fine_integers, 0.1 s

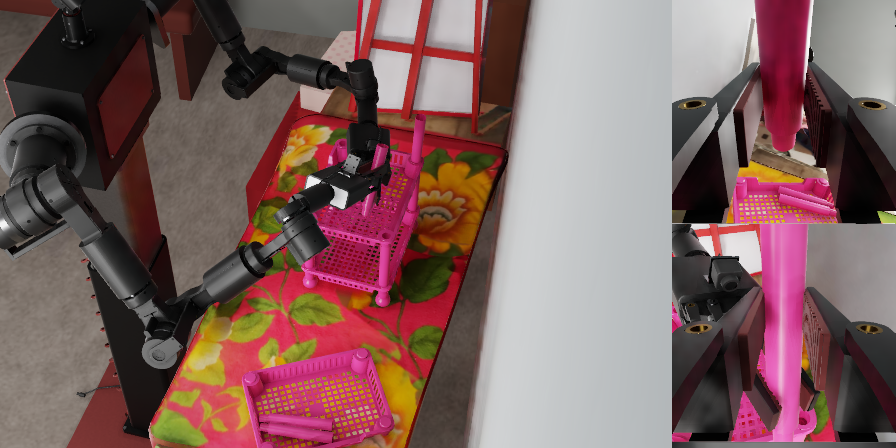R 551 31 462, 25 86 -44, 96 -28 2, 21. L 546 11 400, 26 -96 9, -95 -23 23, 23. Camera 875 -1471 1961, -18 65 -74, 96 26 0
55114,3137,46157,-17811,-13555,-11240,2129,54634,1074,39957,13907,-8286,12786,2255

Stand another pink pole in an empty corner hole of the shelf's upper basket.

55114,3137,46157,-17826,-13553,-11238,0,54633,1073,39959,13905,-8281,12784,0
